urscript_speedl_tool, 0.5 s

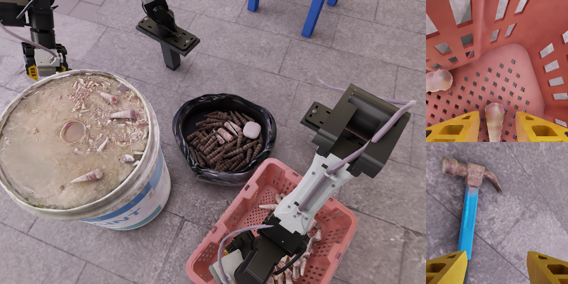R -484 658 550, -22 86 -46, -82 -42 -38, 47. L 46 787 65, -41 91 -10, -53 -15 84, 28. Camera 845, -1 89 45, 100 1 0

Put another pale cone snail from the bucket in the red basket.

speedl(in_tool([0.000, 0.000, 0.000, 0.00, 0.00, 0.00]), a=5) # right
rq_move(125) # right
speedl(in_tool([0.000, 0.000, -0.001, 0.00, 0.00, 0.00]), a=5) # left
rq_move(179) # left
